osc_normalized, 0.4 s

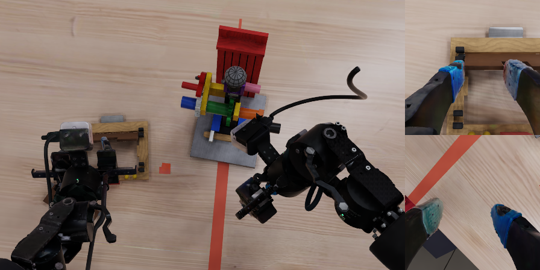R 235 -61 94, -11 29 -95, 69 -67 -28, 44. L 319 224 36, 80 11 -60, 14 -99 0, 35. Camera 45 9 909, 33 3 -94, 9 -100 0

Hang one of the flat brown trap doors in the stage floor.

[0.000, 0.000, 0.000, 0.000, 0.000, 0.000, 0.04, 0.001, -0.002, -0.001, 0.000, 0.000, 0.000, -0.07]
